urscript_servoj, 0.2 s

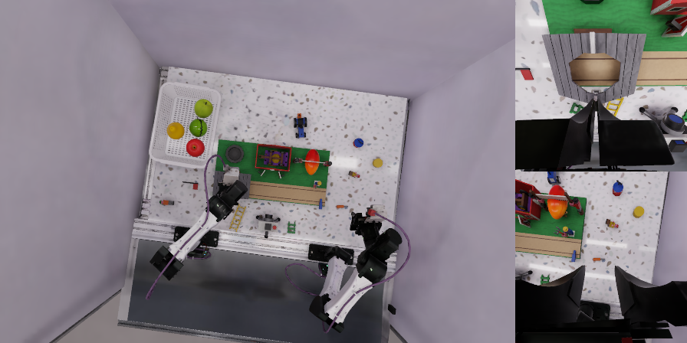R joints -27 48 62 -61 -27 -25, 208 -338 236, 74 11 -66, 15 -99 -1, 49. L joints -36 77 55 -52 -12 -35, 211 171 95, 34 2 -94, 2 -100 -1, 5. Camera 274 52 1429, 4 1 -100, 13 -99 -1
servoj([-0.4798, 0.8356, 1.0758, -1.0639, -0.4705, -0.4344]) # right
rq_move(111) # right
servoj([-0.6228, 1.3420, 0.9597, -0.9141, -0.2156, -0.6165]) # left
rq_move(241) # left

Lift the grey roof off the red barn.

rq_move(113) # right
servoj([-0.6174, 1.3467, 0.9380, -0.8957, -0.1852, -0.6192]) # left
rq_move(255) # left
